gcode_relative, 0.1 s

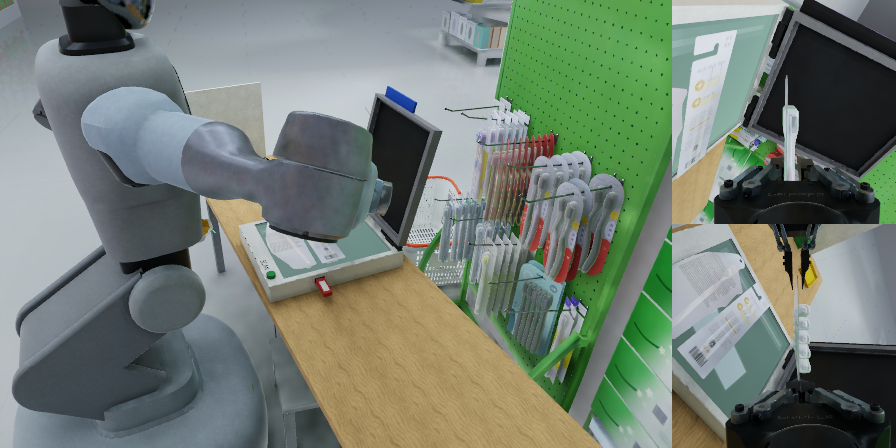R 434 -54 672, 40 75 -52, 44 35 83, 2. L 384 118 632, 81 -56 -17, 42 35 84, 15. Camera -36 -909 1229, 38 75 -54, 89 -45 0

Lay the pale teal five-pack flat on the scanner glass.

T1 G91 G1 X0.0 Y0.0 Z0.0 A0.0 B0.0 C0.0 S0.0
T2 G91 G1 X-8.4 Y10.1 Z2.6 A0.8 B-0.6 C-0.2 S15.6
